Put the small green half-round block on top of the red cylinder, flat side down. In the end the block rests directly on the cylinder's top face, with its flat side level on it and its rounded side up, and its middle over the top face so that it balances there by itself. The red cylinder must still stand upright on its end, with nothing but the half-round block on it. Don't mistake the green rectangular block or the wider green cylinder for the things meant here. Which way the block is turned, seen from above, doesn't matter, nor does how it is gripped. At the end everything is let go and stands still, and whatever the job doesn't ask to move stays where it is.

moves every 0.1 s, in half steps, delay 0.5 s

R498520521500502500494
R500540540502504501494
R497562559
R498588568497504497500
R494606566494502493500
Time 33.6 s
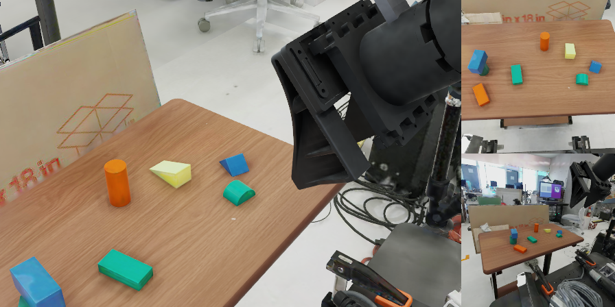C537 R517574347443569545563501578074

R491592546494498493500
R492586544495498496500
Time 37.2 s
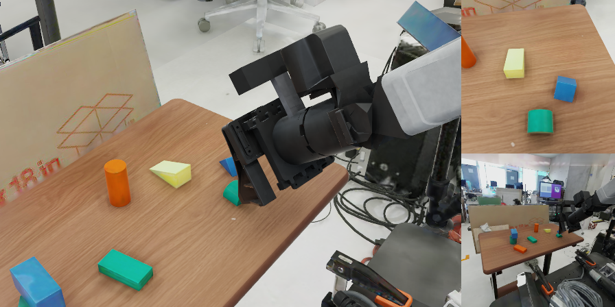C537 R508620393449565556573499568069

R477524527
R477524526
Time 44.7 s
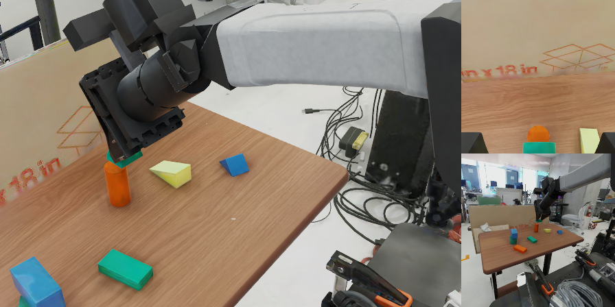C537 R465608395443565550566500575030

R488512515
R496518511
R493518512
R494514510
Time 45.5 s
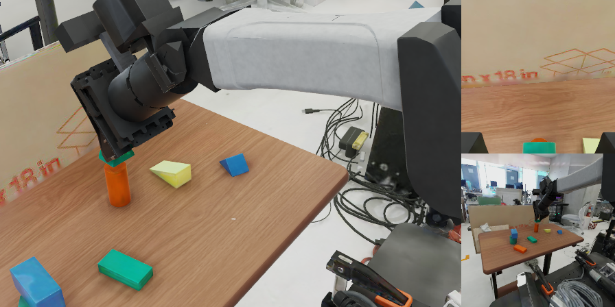C537 R462610398443566550566500575030

R498512506
R497512507
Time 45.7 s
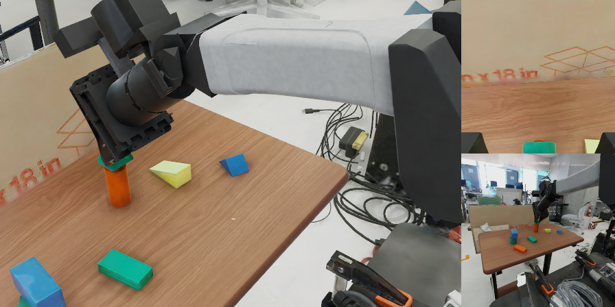C537 R461612398444566550566500575030

R497512507
R499510508
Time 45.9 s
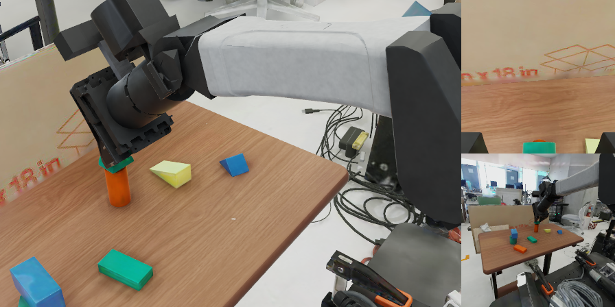C537 R461613398444567549566500575030

R497510507
R497510507
R497508507
R498508506
R499508504
R500508500
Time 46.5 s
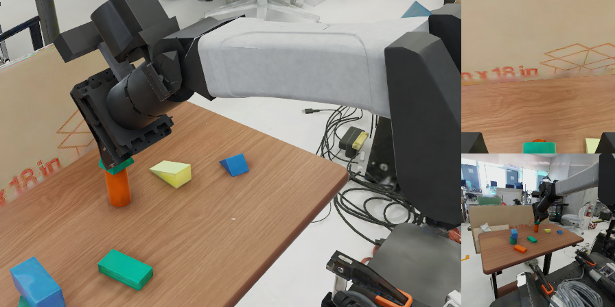C537 R461613398444567549566500575030

R500504500
hold
hold
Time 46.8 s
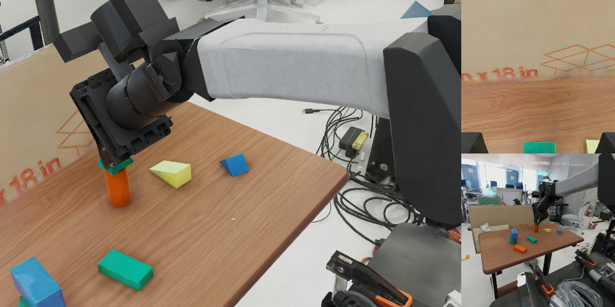C537 R461613398444566550566500575030

hold
R500500500498500499540
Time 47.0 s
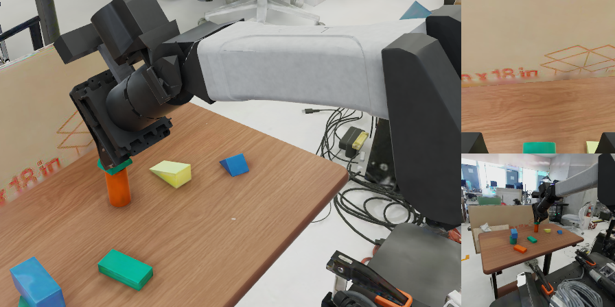C537 R461614398443566550566500575030

R502500501498500499540
R502500501498500499540
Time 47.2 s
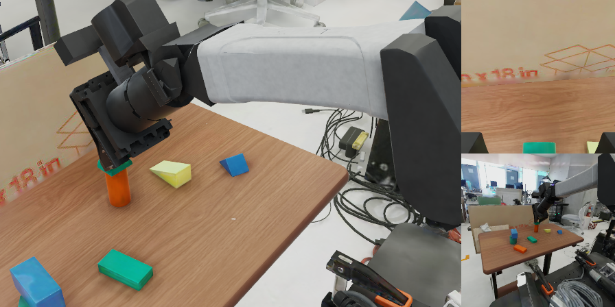C537 R461614399443565550566500575030

R502498501500500500521
R502494501
R500494500
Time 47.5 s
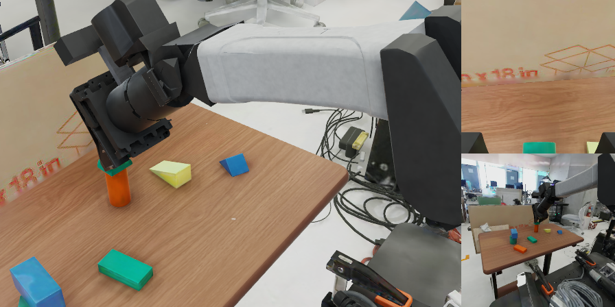C537 R461614399443565550566499575030

R500494500
R503488497
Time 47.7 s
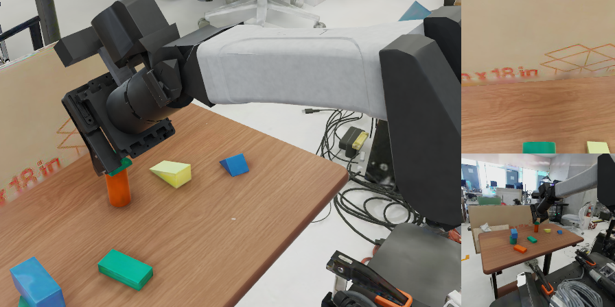C537 R461614399443566550566499575053

R507484494
R528456477
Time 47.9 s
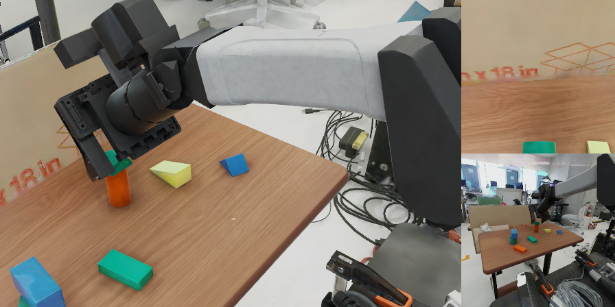C537 R461615398444566550566499575074

R551428457
R564390443
R538368467508500512500
R533346470513500516500
R520384480510500512500
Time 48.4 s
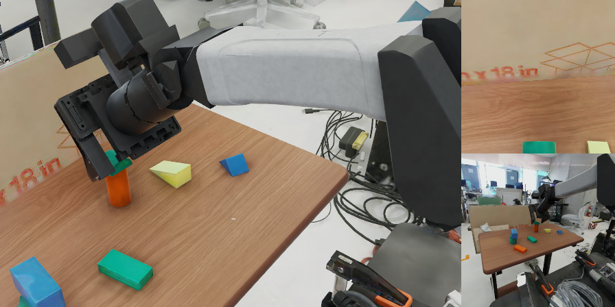C537 R461615398444566550566499575074

R520432480504500506500
R513462488
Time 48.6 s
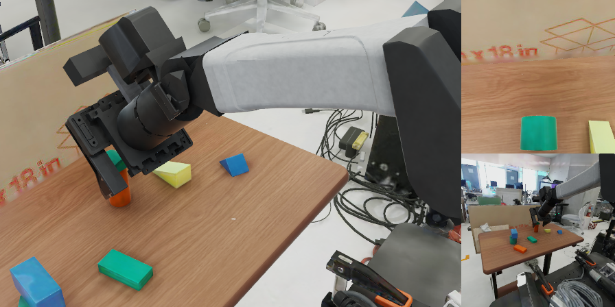C537 R465619395447571547566499575074

R511478487
R511478487
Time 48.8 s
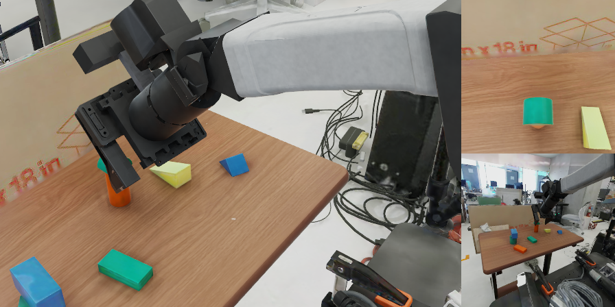C537 R470613391447571547566499575074

R508472490
R505468493
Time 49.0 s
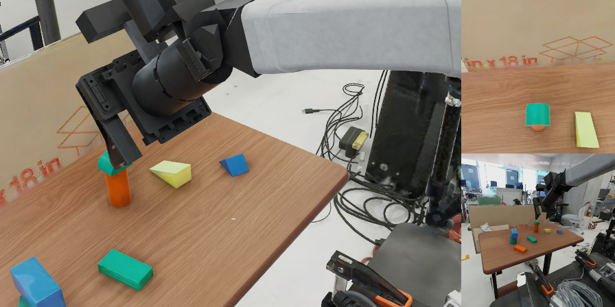C537 R471603390444567549566499575074

R501470498
R501484498
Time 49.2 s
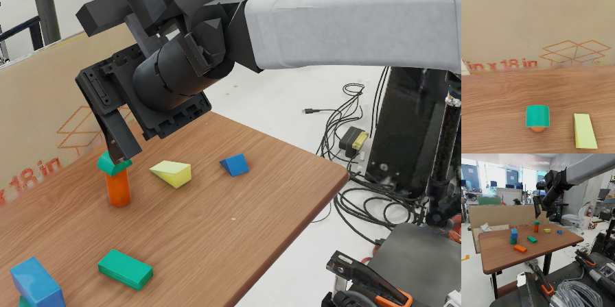C537 R471602390444566550566499575074

hold
R500512500
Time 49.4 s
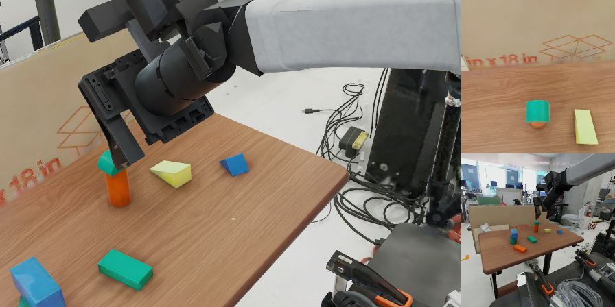C537 R472603389445568549566499575074

R500514500
R498512499
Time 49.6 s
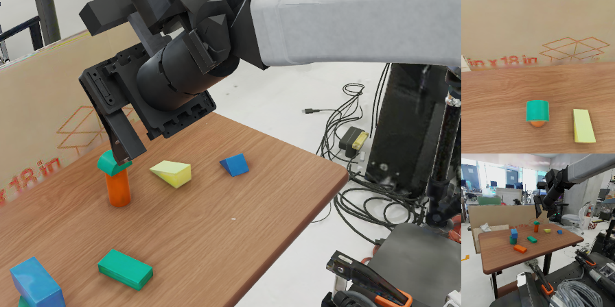C537 R472600389444566550566499575074

R500512500
R500512500
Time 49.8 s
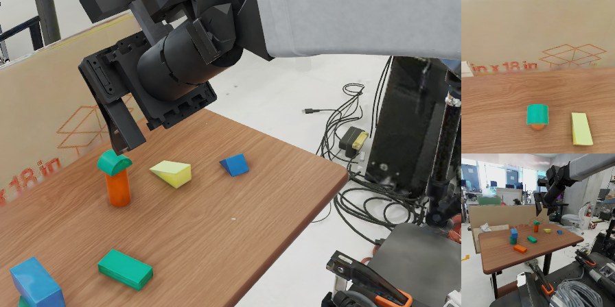C537 R472597389443565550566499575074

R500512500
R500512500
R498510499
R500510500
R500510500
R498510499
R498510499
R498510499
R498510499
R498508499
R500508500
R498508499
R500504500
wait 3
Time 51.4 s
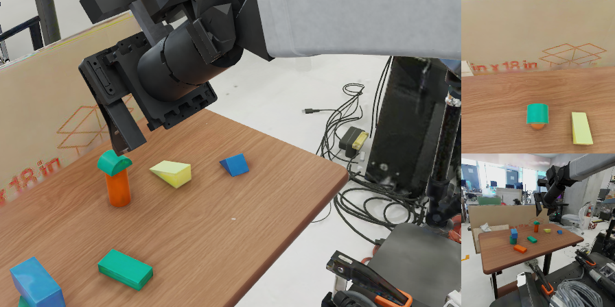C537 R472598389443565550566499575074

hold
hold
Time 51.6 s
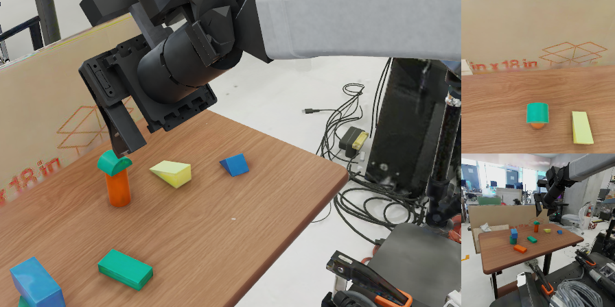C537 R472598389444566550566499575074

hold
hold
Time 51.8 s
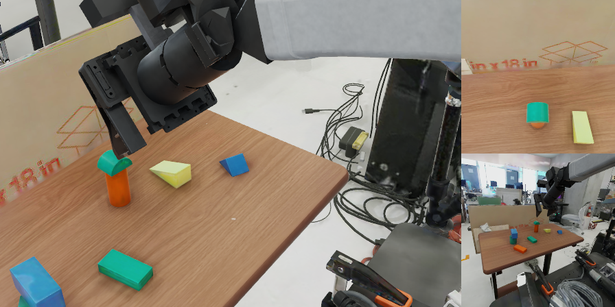C537 R472599389444566550566499575074

done
